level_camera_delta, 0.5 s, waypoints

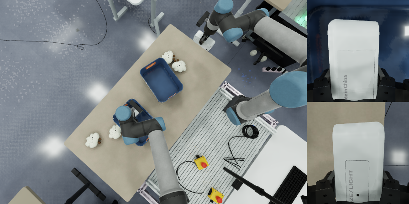R 332 906 546, 0 100 0, 63 0 78, 43. L -147 1011 53, 0 100 0, 71 0 -70, 43. Camera 1071, 0 99 14, 100 0 0

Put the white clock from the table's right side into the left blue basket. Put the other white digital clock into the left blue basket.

R500500500500500500460 L501501499500500500466
